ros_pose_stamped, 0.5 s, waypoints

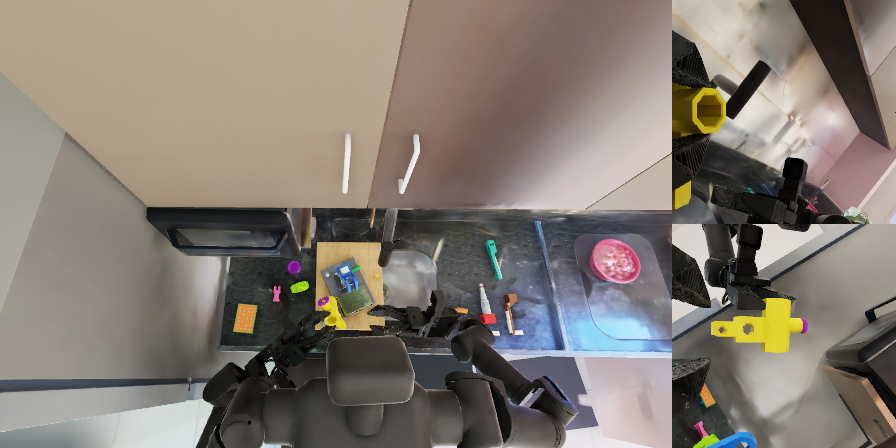R 230 -55 215, 1 99 14, 84 7 -54, 48. L 227 62 297, 60 -80 10, -46 -44 -77, 40. Camera 77 58 1347, 39 -1 -92, 0 -100 1
right_pose: {position: {x: 0.2305, y: -0.0555, z: 0.2145}, orientation: {x: -0.577, y: -0.310, z: -0.362, w: 0.663}}
right_gripper: {position: 0.0484}
left_pose: {position: {x: 0.2270, y: 0.0622, z: 0.2972}, orientation: {x: 0.414, y: -0.530, z: 0.740, w: 0.014}}
left_gripper: {position: 0.0399}

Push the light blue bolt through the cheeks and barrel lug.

right_pose: {position: {x: 0.2268, y: -0.1674, z: 0.1715}, orientation: {x: -0.649, y: -0.427, z: -0.318, w: 0.543}}
right_gripper: {position: 0.0421}
left_pose: {position: {x: 0.2960, y: 0.0573, z: 0.3161}, orientation: {x: 0.407, y: -0.585, z: 0.697, w: -0.084}}
left_gripper: {position: 0.0000}
